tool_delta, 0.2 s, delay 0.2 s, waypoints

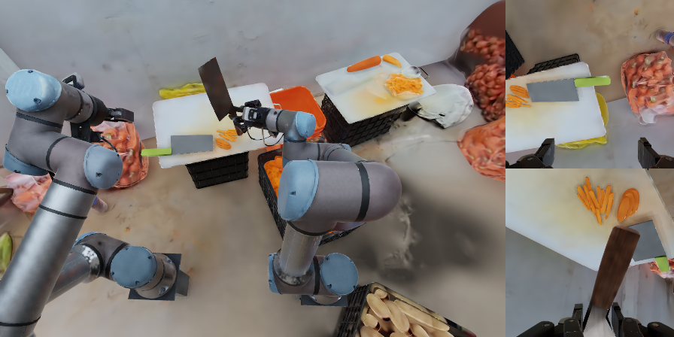R -64 797 672, -79 39 48, -46 15 -87, 33. L -403 635 510, 0 87 49, -100 0 1, 88. Camera 1441, 1 88 48, 100 -1 0

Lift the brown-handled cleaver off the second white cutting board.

R478583486493489488467
